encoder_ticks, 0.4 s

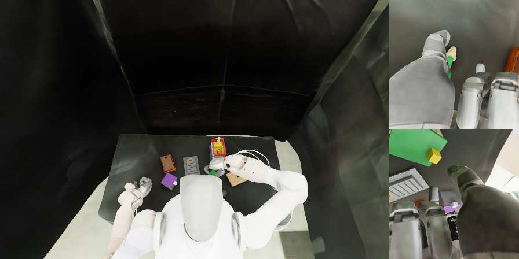R joints 99 -53 -32 104 -101 3 15, 367 -88 112, -18 20 -96, -70 -71 -2, 31, tips -47 -77 199, -43 -115 198, -22 -78 97, -3 -80 91, 16 -85 80. L joints -31 -34 106 119 116 -32 23, 348 362 76, 82 41 -40, 35 -91 -21, 68, tips -54 59 198, -51 139 199, -25 78 97, -3 80 93, 15 86 83. Camera -113 10 1352, 56 0 -83, 0 -100 -1
3171,1441,1685,3231,901,2080,2217,31,-47,-77,199,-43,-115,198,-22,-78,97,-3,-80,91,16,-85,80,1698,1665,3252,3401,3371,1680,2311,68,-54,59,198,-51,139,199,-25,78,97,-3,80,93,15,86,83

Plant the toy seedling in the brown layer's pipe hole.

3171,1441,1685,3231,901,2080,2217,33,-47,-77,199,-43,-114,198,-22,-78,97,-3,-80,91,16,-86,80,1643,1672,3305,3427,3497,1669,2308,71,-54,59,199,-51,139,199,-25,78,97,-3,80,93,15,86,83
